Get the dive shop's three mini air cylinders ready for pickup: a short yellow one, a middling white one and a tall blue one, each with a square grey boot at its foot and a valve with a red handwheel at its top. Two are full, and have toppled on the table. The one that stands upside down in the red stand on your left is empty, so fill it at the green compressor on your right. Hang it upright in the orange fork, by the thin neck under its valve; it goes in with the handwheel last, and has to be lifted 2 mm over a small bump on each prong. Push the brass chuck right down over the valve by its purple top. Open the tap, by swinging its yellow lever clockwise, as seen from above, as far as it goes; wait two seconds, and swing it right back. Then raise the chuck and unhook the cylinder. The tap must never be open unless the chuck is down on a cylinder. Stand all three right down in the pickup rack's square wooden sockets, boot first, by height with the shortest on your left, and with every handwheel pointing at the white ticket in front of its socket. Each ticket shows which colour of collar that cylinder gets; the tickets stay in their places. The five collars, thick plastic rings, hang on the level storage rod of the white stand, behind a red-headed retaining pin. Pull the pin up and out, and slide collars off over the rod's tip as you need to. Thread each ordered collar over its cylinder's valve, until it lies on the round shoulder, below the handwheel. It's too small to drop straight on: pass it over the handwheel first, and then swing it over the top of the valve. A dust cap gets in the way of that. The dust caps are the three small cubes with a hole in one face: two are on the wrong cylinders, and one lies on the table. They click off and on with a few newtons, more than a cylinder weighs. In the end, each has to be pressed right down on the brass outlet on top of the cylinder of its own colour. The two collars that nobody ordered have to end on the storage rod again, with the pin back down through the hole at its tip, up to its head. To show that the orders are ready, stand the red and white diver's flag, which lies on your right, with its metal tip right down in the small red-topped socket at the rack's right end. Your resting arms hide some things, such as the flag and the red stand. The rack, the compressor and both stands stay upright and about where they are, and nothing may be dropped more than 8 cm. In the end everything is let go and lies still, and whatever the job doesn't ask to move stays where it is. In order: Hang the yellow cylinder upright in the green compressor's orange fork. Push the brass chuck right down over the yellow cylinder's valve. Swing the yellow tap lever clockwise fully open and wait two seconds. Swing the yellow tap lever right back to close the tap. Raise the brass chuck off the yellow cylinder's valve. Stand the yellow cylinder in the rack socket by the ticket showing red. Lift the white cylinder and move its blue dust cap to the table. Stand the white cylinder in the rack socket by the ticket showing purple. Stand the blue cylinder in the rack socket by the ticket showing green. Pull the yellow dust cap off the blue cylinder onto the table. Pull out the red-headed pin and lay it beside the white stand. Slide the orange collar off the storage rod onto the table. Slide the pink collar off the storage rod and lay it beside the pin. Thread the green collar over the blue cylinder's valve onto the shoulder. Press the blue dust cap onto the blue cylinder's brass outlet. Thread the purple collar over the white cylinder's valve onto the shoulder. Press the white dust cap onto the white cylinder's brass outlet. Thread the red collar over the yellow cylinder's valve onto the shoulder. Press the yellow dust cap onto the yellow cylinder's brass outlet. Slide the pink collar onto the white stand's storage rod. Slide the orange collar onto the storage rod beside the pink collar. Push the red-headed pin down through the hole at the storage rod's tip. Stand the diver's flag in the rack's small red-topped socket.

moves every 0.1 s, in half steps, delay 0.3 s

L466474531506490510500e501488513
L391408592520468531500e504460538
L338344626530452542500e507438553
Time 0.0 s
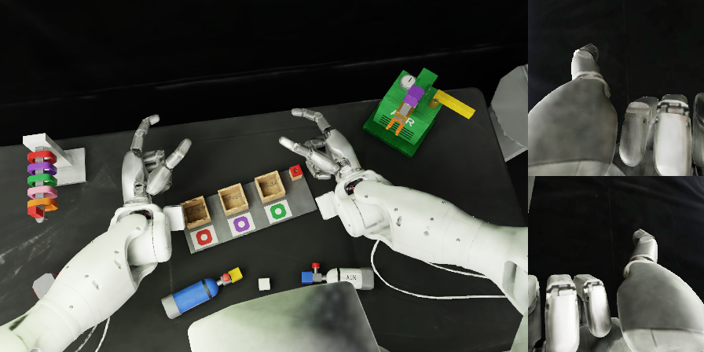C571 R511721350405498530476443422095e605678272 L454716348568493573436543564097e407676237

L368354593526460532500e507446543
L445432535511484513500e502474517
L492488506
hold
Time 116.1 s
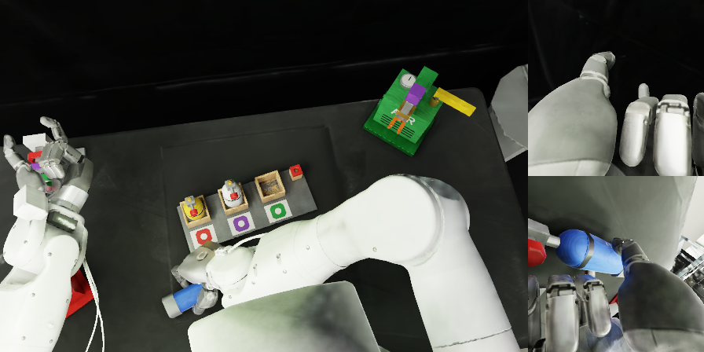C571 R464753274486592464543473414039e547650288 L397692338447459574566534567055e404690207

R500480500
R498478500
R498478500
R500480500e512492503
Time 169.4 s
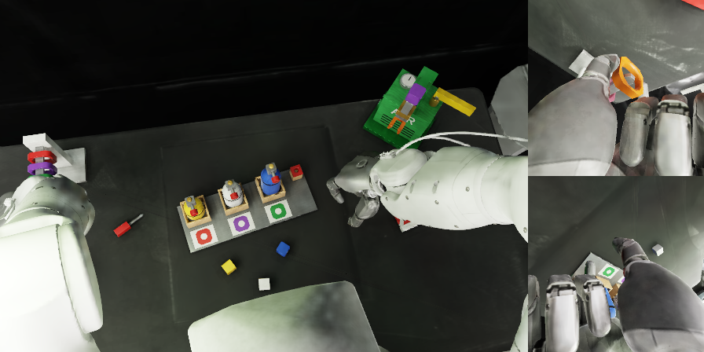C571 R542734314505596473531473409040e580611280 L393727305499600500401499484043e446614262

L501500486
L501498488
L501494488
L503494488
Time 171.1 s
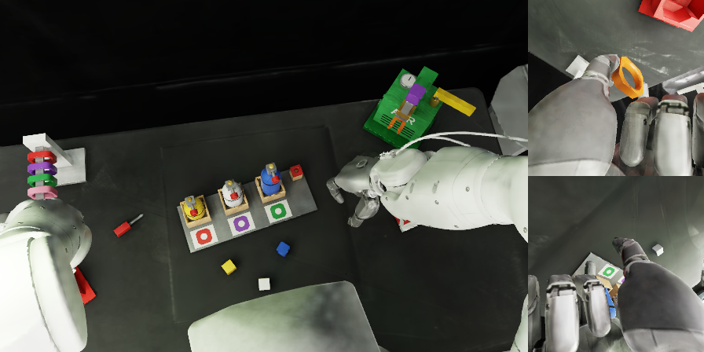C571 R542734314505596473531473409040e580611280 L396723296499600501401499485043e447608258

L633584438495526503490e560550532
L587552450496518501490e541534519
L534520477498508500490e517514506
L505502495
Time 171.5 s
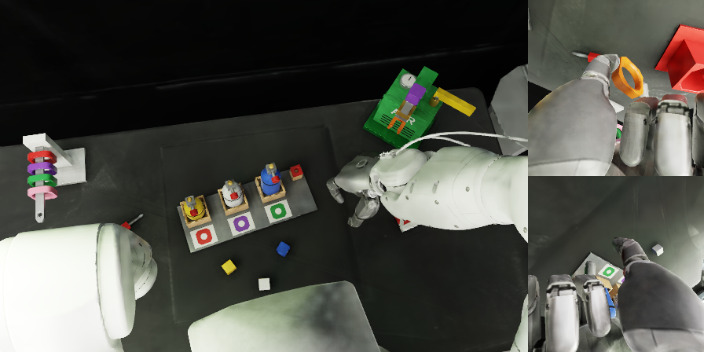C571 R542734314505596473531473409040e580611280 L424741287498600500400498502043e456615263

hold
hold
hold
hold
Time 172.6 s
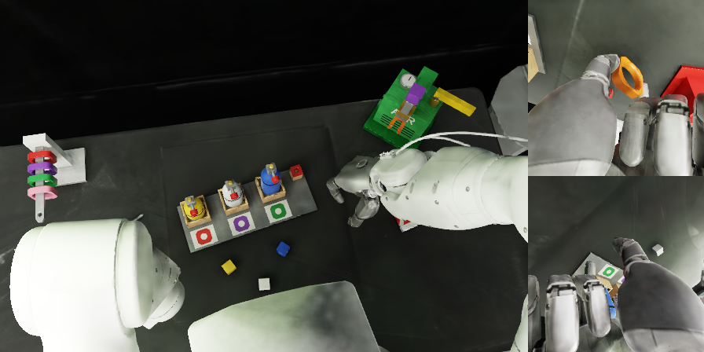C571 R542734314505596473531473409040e580611280 L428748284498600499400498505043e456622266

L500512500
L500508500e477510501
L500508500e475510501
L500506500502498500521
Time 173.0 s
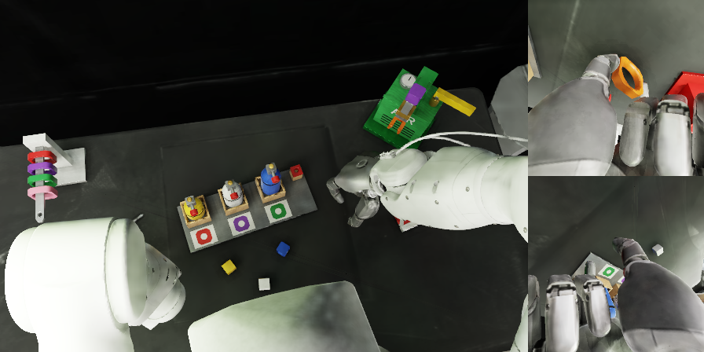C571 R542734314505596473531473409040e580611280 L428751284498600499400498505043e453624267

L500502500502500502521
L500500500500500500519
hold
hold
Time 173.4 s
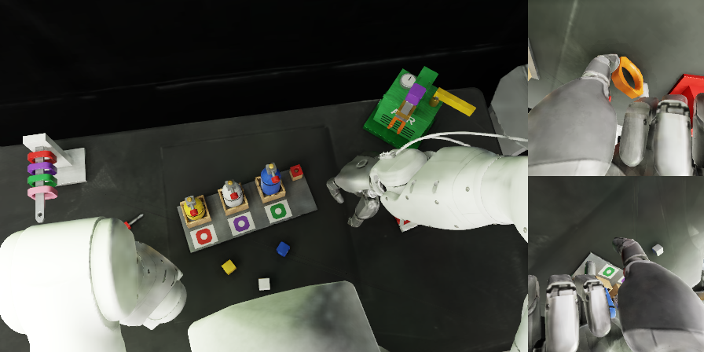C571 R542734314505596473531473409040e580611280 L428752284498600500400498505056e451625267

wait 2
L500490500
L500480500
L500476500
L500476500
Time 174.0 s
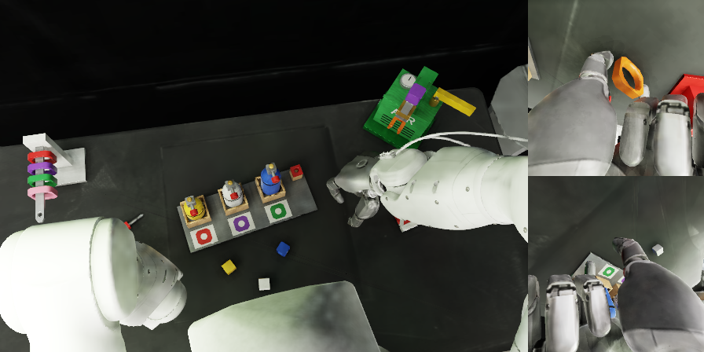C571 R542734314505596473531473409040e580611280 L428751284498600500400498505059e451624267

L500476500
L502476500
L502488500
Le490498498
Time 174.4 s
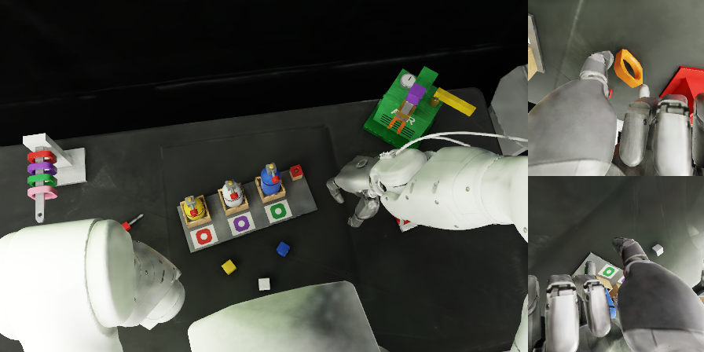C571 R542734314505596473531473409040e580611280 L428746284498600500400498505059e451620265

Le488500499
hold
hold
hold
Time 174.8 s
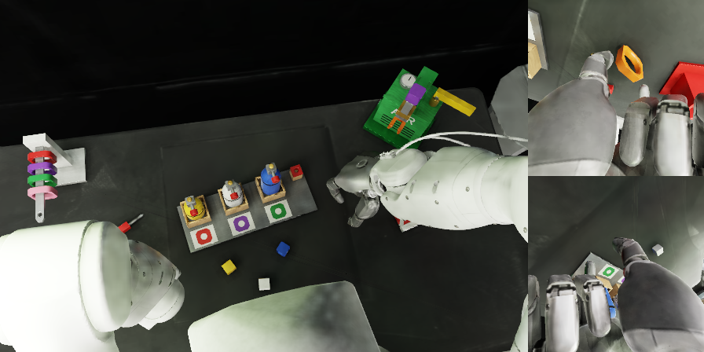C571 R542734314505596473531473409040e580611280 L428744284498600500400498505059e451618264

L452470532507482506500e490484492
L352398592522444511500e468448468
L293334611533420509500e454426449
L336350574528438504500e462442452
L431432525512474501500e482476478
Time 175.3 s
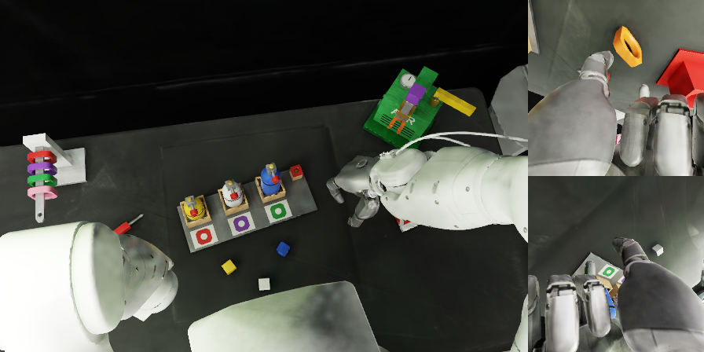C571 R542734314505596473531473409040e580611280 L414735293493600506401494485059e448614262

L487490503
hold
hold
hold
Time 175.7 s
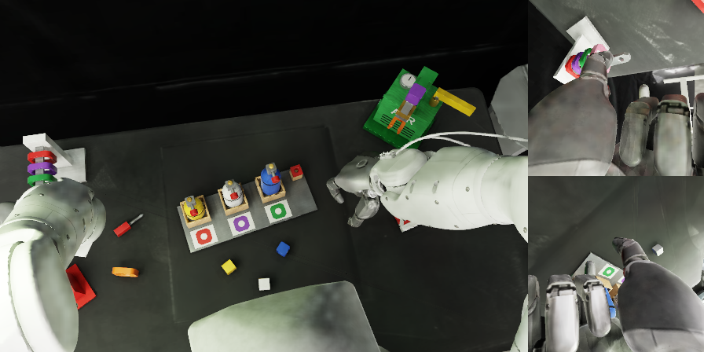C571 R542734314505596473531473409040e580611280 L393716303488598516409495459059e443606256

L497506522500510498500e497508505
L487516567501530496500e490528516
L482526590501544496500e485542523
L487522567499536496500e488536518
L496510526498516498500e494516507
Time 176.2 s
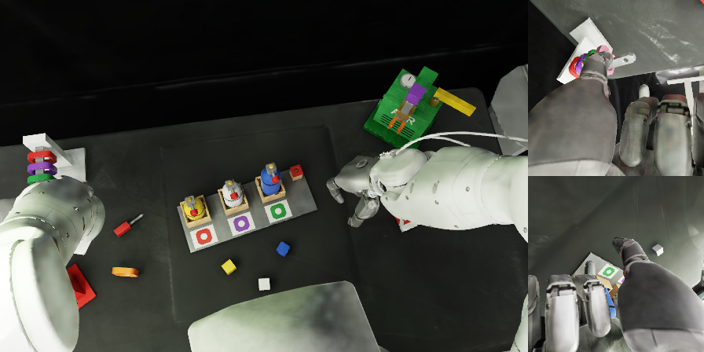C571 R542734314505596473531473409040e580611280 L392718312492598518404497473059e442609258

L499502504
hold
hold
hold
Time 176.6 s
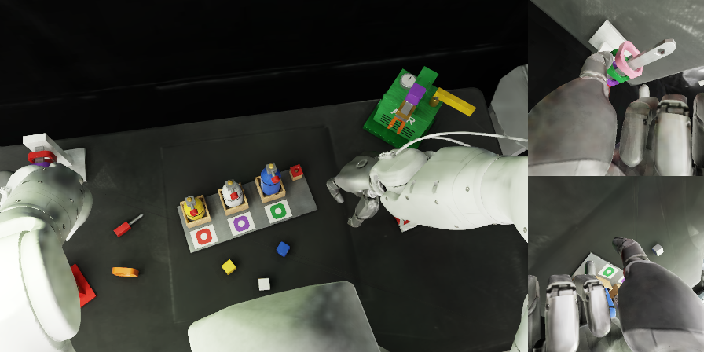C571 R542734314505596473531473409040e580611280 L391720318496598518401499484059e440614260

L500510502
L499520504
L499524504
L499522504
L499522504
L499524504
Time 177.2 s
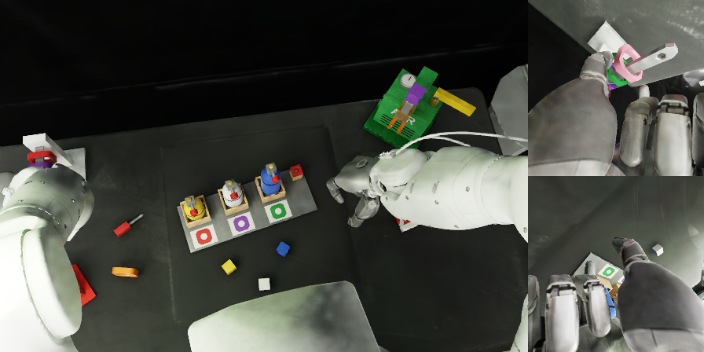C571 R542734314505596473531473409040e580611280 L390724319496598518401499484059e440616261

L500520502
L500514502
L500506502498500500460e509506506
L500502500498500500460e509502504
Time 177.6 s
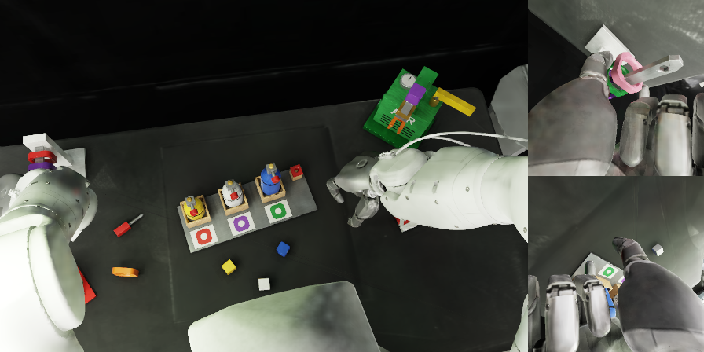C571 R542734314505596473531473409040e580611280 L390728319496598518401499484059e439619262

L502500500500500500460
L500500500500500498460
L500500500500500500460
L501490496
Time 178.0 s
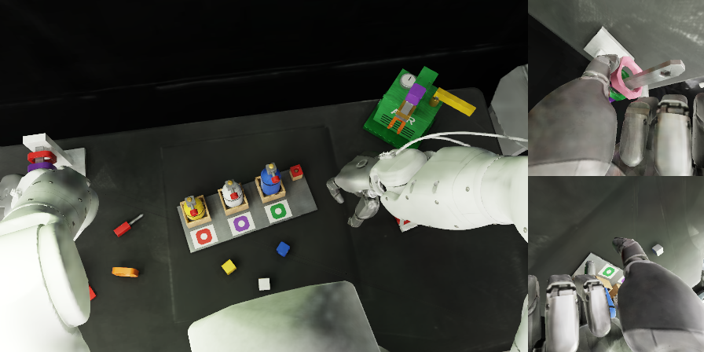C571 R542734314505596473531473409040e580611280 L390729320496598517401499484043e440620263

L502482492
L501486486
L503496478
L503500476
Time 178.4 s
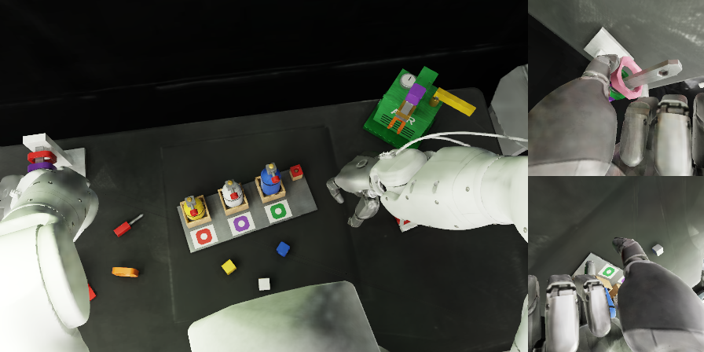C571 R542734314505596473531473409040e580611280 L390727319496598517401499484043e440619262

L503500476
L503500476
L503498476
L503498476
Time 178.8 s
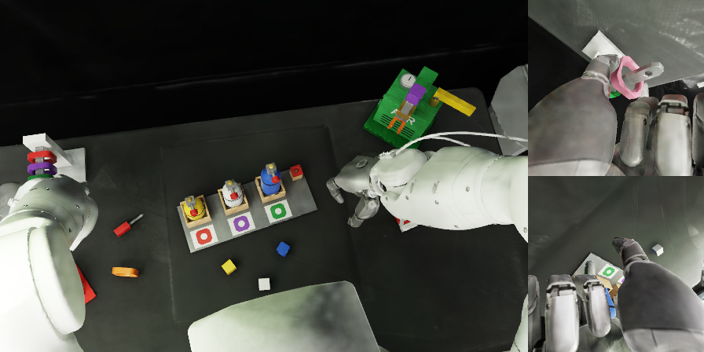C571 R542734314505596473531473409040e580611280 L391727314496598517401499484043e440616261

L503500476
L503500476
L503498478
L501498486
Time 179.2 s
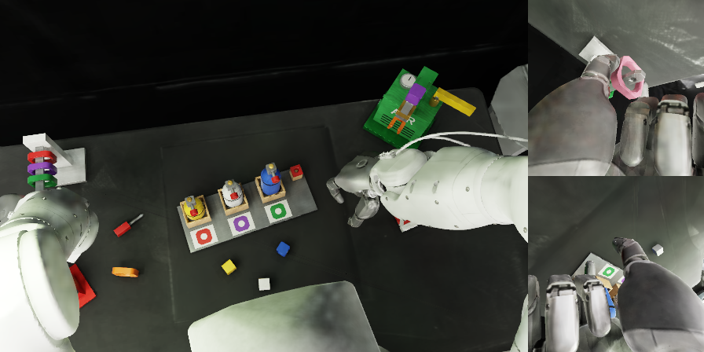C571 R542734314505596473531473409040e580611280 L392727308496598517401499484043e440613259

L501500488
L502500484
L502500484
L501498486
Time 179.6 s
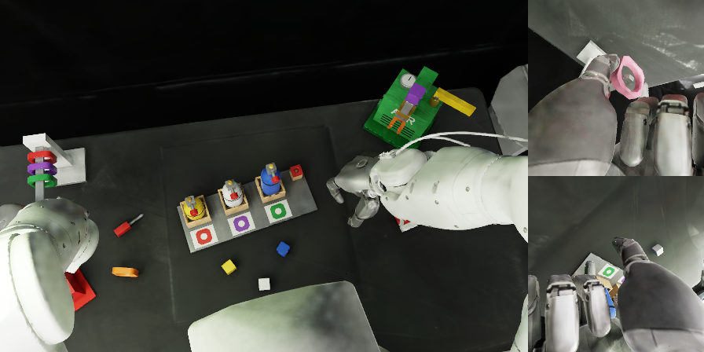C571 R542734314505596473531473409040e580611280 L393727305496598517401499484043e439612258

L501498486
L503498488
L502498490
L500490492e492488488
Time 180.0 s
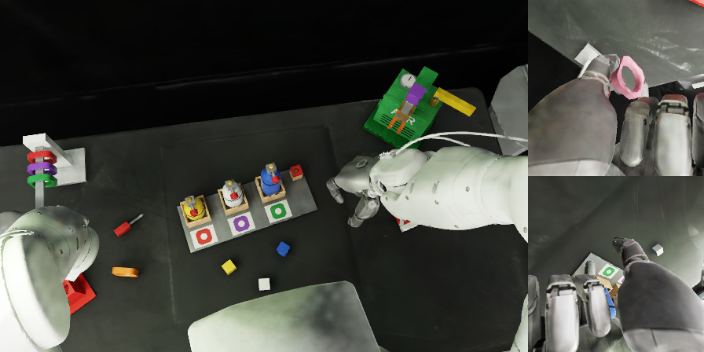C571 R542734314505596473531473409040e580611280 L393727302496598517401499484043e439611257

L499480494e493482484
L501476496
L500474498
L500486500
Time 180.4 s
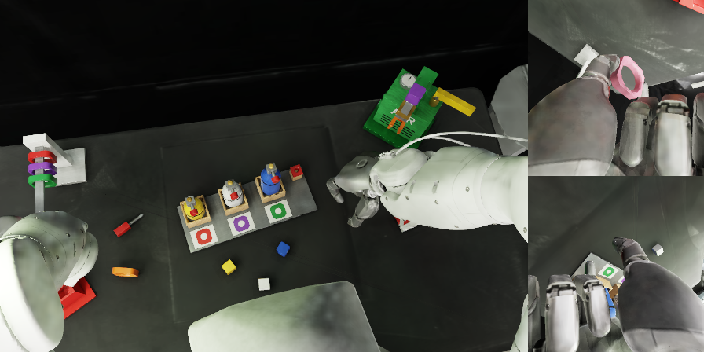C571 R542734314505596473531473409040e580611280 L393724300496598517401498484043e438608256

hold
hold
hold
hold
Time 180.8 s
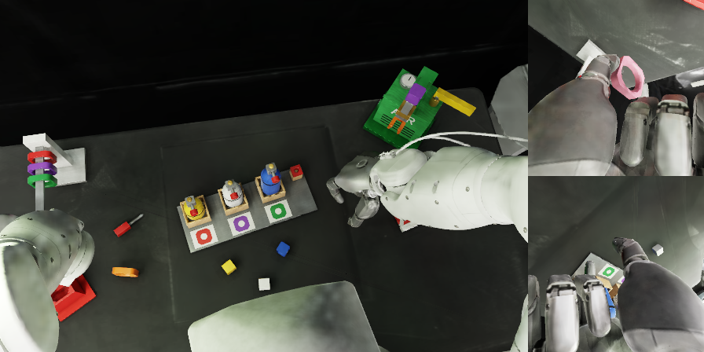C571 R542734314505596473531473409040e580611280 L393721300496598518401499484043e439605254

L540506503496512491490e513494499
L611516500488534479490e541484501
L622516495488538479490e547482502
L561506495494518490490e524492501
L513500499
hold
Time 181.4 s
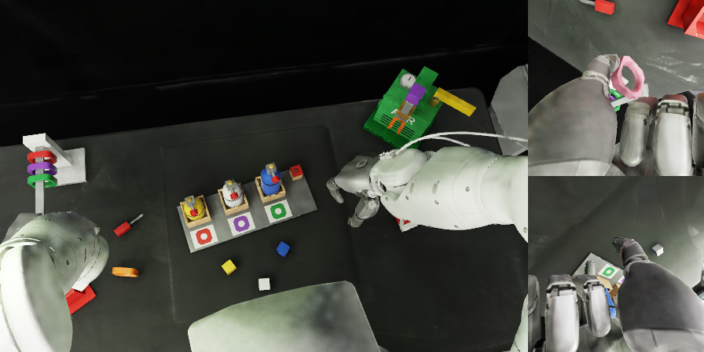C571 R542734314505596473531473409040e580611280 L410724299510599511400509502043e443604254

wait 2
L496510516502504502490e502514511
L491538549507514506490e505546534
L493570578510526508490e506582555
L503588585512532511490e510602558
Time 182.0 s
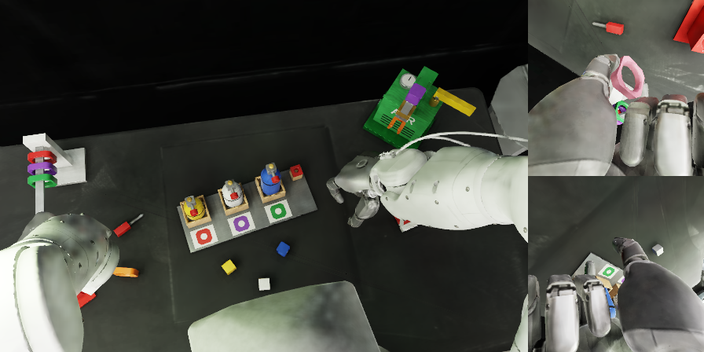C571 R542734314505596473531473409040e580611280 L412725300510599510401510505043e446607257

L516586573510530508490e510598545
L517562545505522503490e508568526
L507526516502508500490e504528509
L502506502
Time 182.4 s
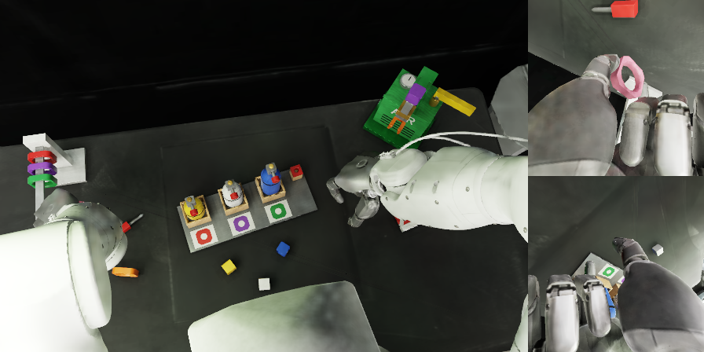C571 R542734314505596473531473409040e580611280 L412741317506598517403502526043e447620265

hold
hold
hold
hold
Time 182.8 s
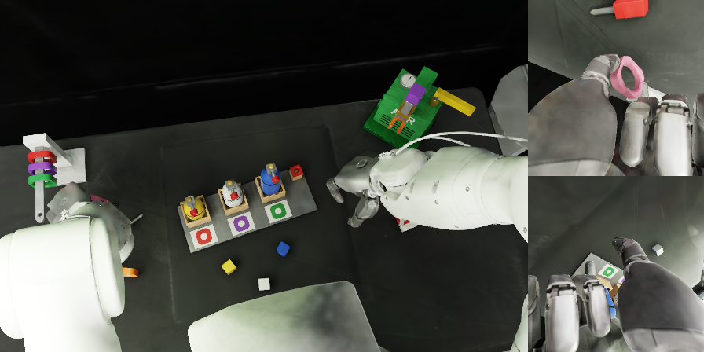C571 R542734314505596473531473409040e580611280 L413744319507598518404501529043e448627267

L500508500
L500518500
L500524500
L498524500e468518497
L500522500e464514496
L497520497
L500514498
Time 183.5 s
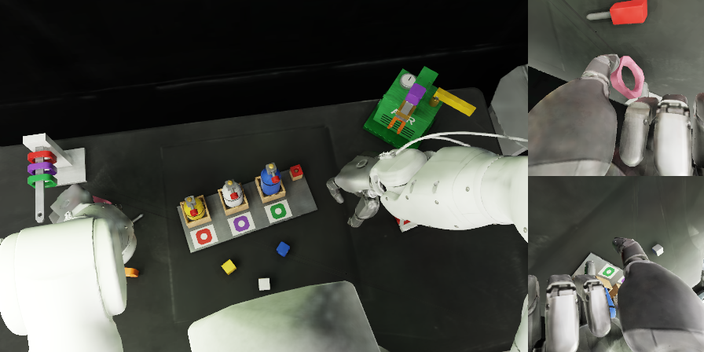C571 R542734314505596473531473409040e580611280 L413749320507598518405501530043e446630268

L500510500
L500504502500502500521
L500502500500502500521e486500497
L500500500500500500519e486500497
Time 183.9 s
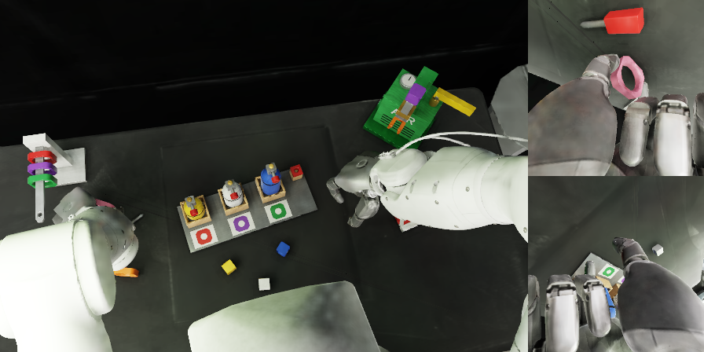C571 R542734314505596473531473409040e580611280 L413752319507598518404501529043e442633268

hold
hold
hold
hold
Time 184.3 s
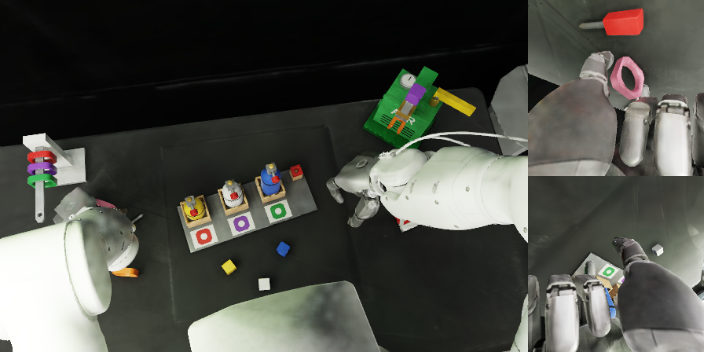C571 R542734314505596473531473409040e580611280 L413752319507598518404501530059e441632267

L500490500
L498480498
L498476498
L498476498
L499476496500498498500e482476488
L501476494501496496500e476476486
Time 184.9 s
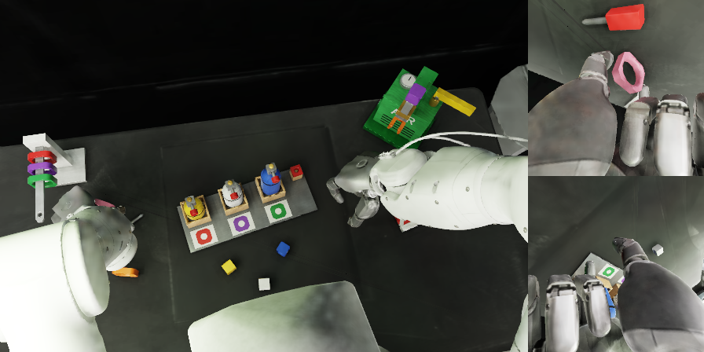C571 R542734314505596473531473409040e580611280 L413749319507598518404501530059e440630266

L500478492500488490505
L501480488502484484505
L501482486502480482507
L503482486502480480505
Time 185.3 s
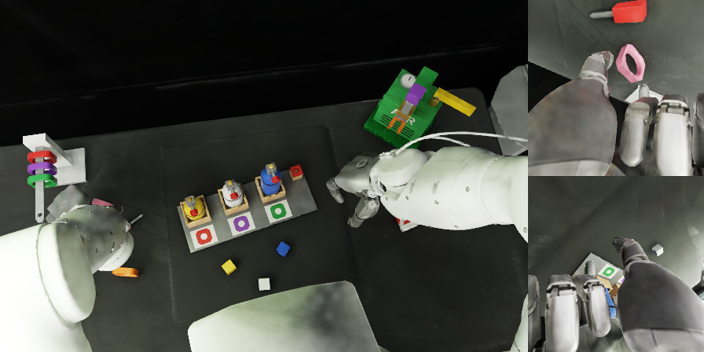C571 R542734314505596473531473409040e580611280 L413744318510598518403505526061e437625264

L502490490503488488500
L498496498
L500500500
hold
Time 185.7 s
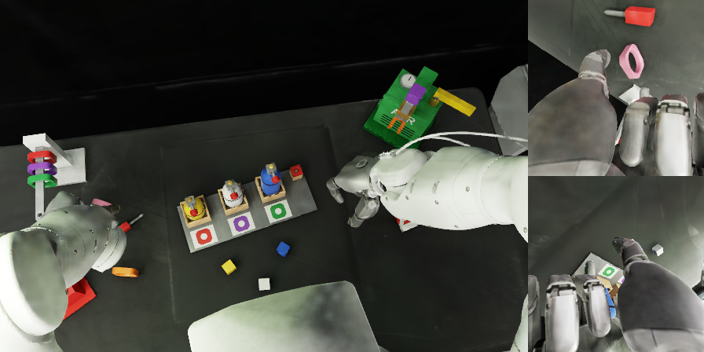C571 R542734314505596473531473409040e580611280 L413740315519596522402516514067e433621260

hold
L500500498500498498500e498500500
L503502497502492492500e491500496
L507504495504484484500e479502491
L510506494505476477500e469504485
L512504494509468471500e460504479
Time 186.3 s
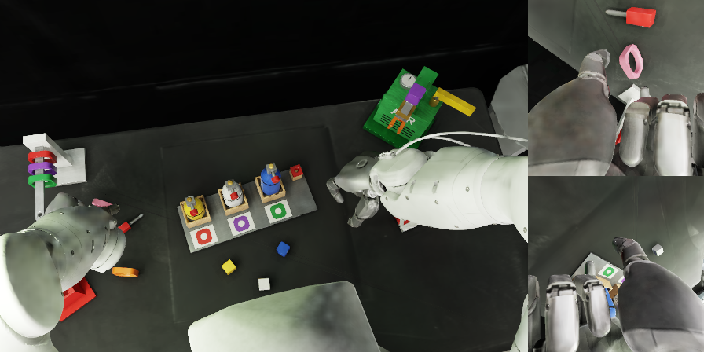C571 R542734314505596473531473409040e580611280 L414741315520595523402518511067e430621259

L512502494510462465500e453506473
L511498496513456460500e448508468
L513494499516450456500e443510463
L511488505517446453500e440514456
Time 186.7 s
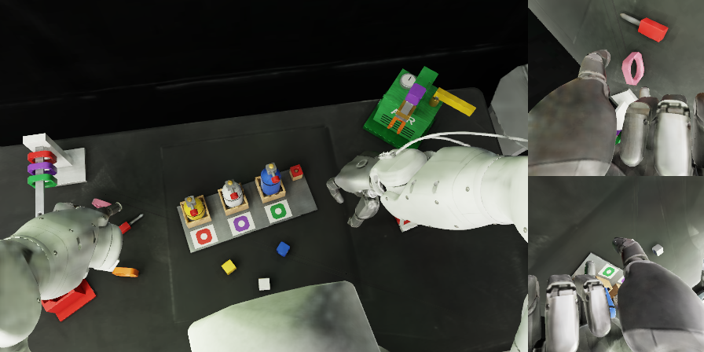C571 R542734314505596473531473409040e580611280 L416741314533588535408538491067e423622255

L505480507517444451500e440516450
L498474510517442451500e440518446
L493470513518440449500e443520442
L485464513518438449500e447524437
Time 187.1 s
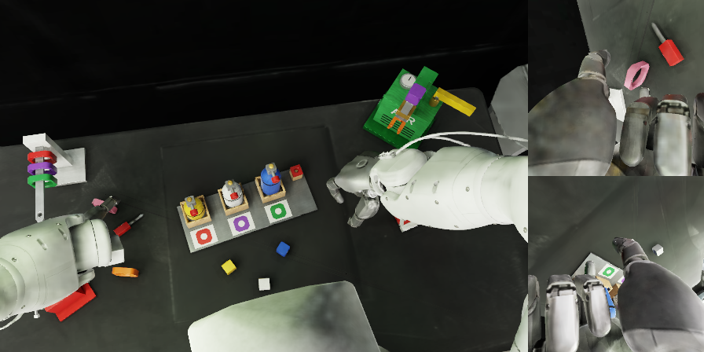C571 R542734314505596473531473409040e580611280 L418739314542568560436569466067e411625246

L475462511517438451500e451524436
L470460508517440453500e457526435
L464460504516442454500e462526434
L461462501514444456500e467528435
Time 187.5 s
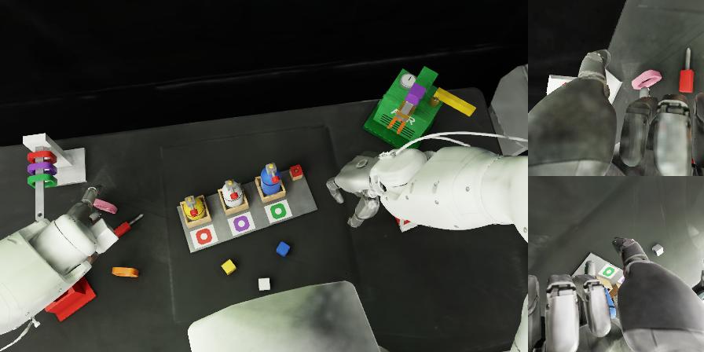C571 R542734314505596473531473409041e580611280 L415732317529545585486589458067e400630234

L460464497513448460500e473526439
L459468493510454463500e478524442
L461472491510460465500e483522449
L467478491509466471500e487520456
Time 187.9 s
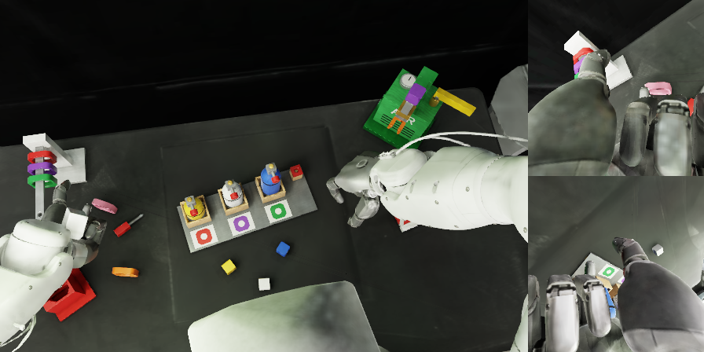C571 R542734314505596473531473409041e580611280 L408724318503529596531591471067e393635221

L473482492507472477500e491518465
L479488493504480482500e494512474
L489492495502490490500e497506485
L497498497e499502494
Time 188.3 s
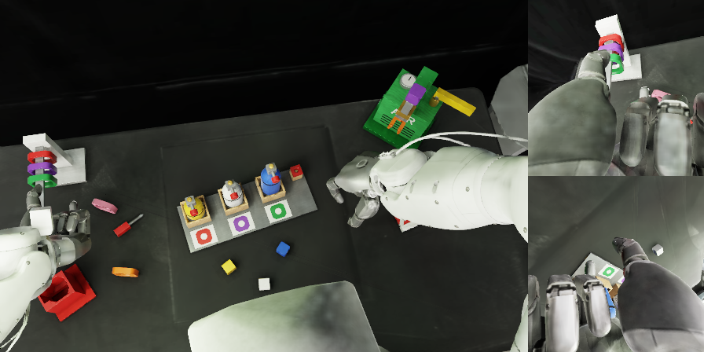C571 R542734314505596473531473409041e580611280 L401719316484525595556582488067e390639212

L498500500
hold
hold
hold
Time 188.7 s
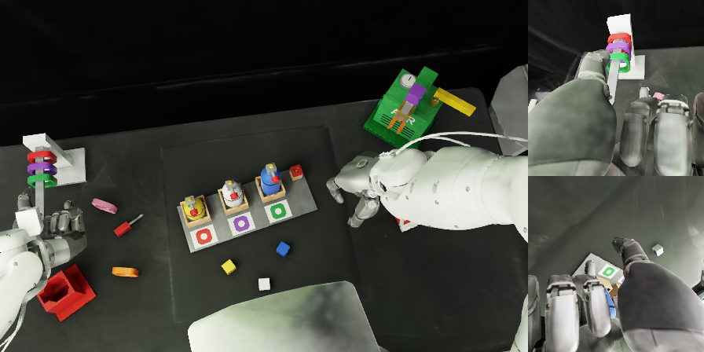C571 R542734314505596473531473409041e580611280 L399718315481525595559580491067e389640210

hold
L495508503501492496500
L490516508504484493500
L488518510504484491500
L488518508504484491500
L488518508504484491500
L488520510502484490500
L489518512502484492500
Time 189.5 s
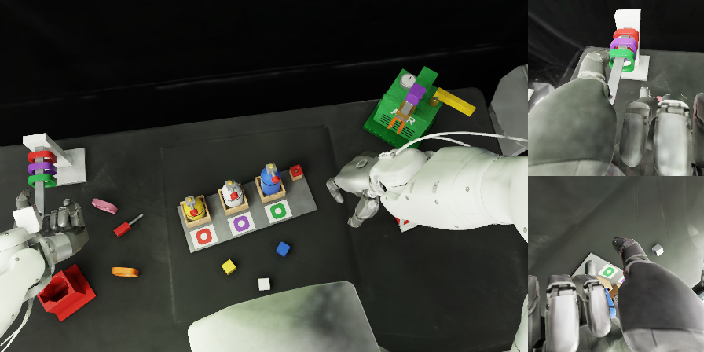C571 R542734314505596473531473409041e580611280 L397721317471524593565576501067e390640213

L489516512503486495500
L488512516503492497500
L489508520
L491506523e503514515
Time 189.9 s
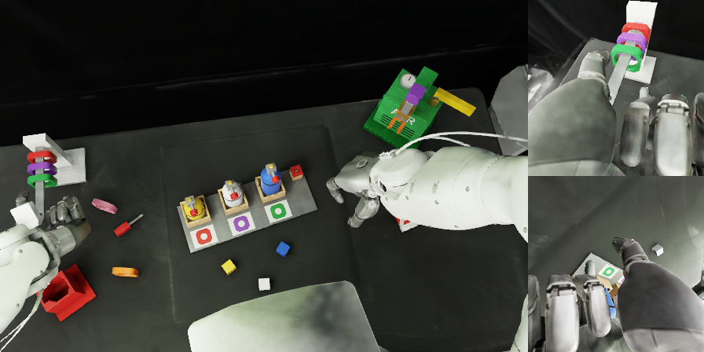C571 R542734314505596473531473409041e580611280 L394725319462524589569572510067e391641217

L493506521e503516513
L492508517
L494504517
L495504513500500500488
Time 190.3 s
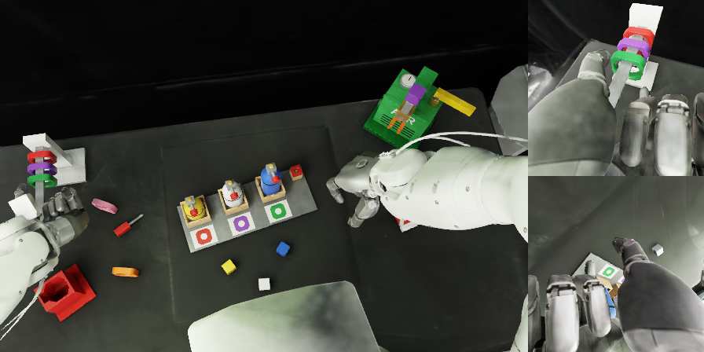C571 R542734314505596473531473409041e580611280 L391726324461523589569571512067e392643221

L496504509500500500488
L499502506500500500460e498512498
L502500502498500500460e497510493
L498502498498500500460
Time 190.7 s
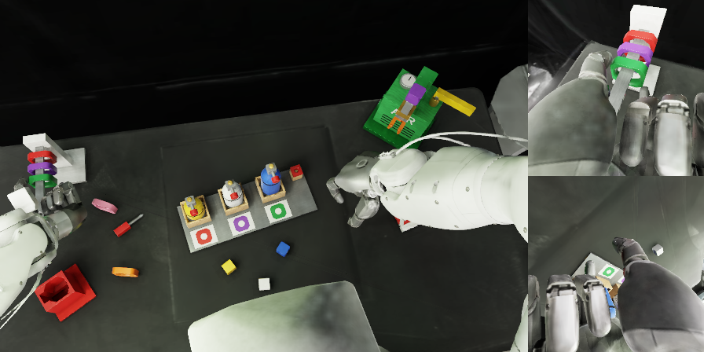C571 R542734314505596473531473409041e580611280 L390727326461523589569571512056e392644223

L500502498500500500460
L500502498500500500460
L499494494
L501484488
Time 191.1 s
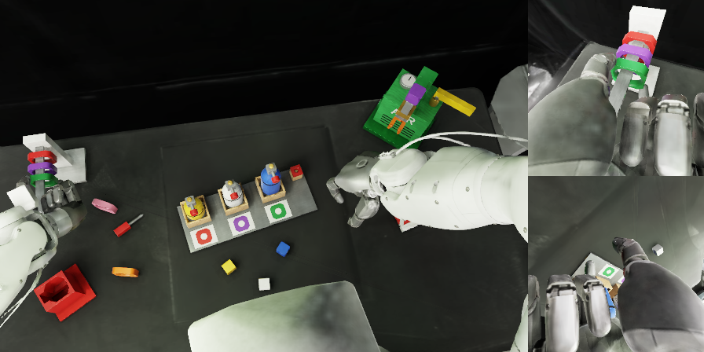C571 R542734314505596473531473409041e580611280 L390727327461524589569571511051e392645222

L500488482
L501496478
L501500476
L504498474
